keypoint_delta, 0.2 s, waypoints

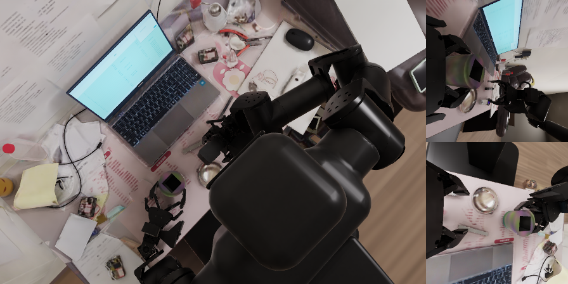R 5 1157 103, -31 90 -30, -73 -3 68, 79. L -137 1163 -9, 31 14 94, 95 0 -32, 83. Camera 1217, 0 99 11, 100 0 0

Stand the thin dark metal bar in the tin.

R491486522510510528522507505 L500500500489500504511500497
